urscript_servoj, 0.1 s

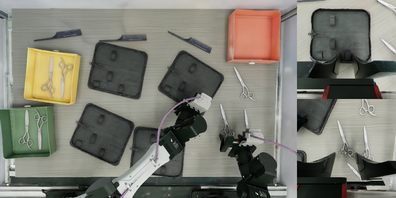R joints -17 67 24 -4 -12 -11, 274 -358 47, 69 0 -72, -1 -100 -1, 68. L joints -55 147 117 -12 -20 -14, 415 -184 23, 68 -38 -63, -50 -87 -1, 42. Camera 450 -5 844, -3 -2 -100, 1 -100 2
servoj([-0.2932, 1.1719, 0.4229, -0.0713, -0.2038, -0.1951]) # right
rq_move(67) # right
servoj([-0.9604, 2.5587, 2.0409, -0.2048, -0.3449, -0.2489]) # left
rq_move(140) # left

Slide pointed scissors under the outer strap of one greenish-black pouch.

rq_move(65) # right
servoj([-0.9673, 2.4863, 2.0167, -0.2492, -0.3438, -0.2482]) # left
rq_move(136) # left
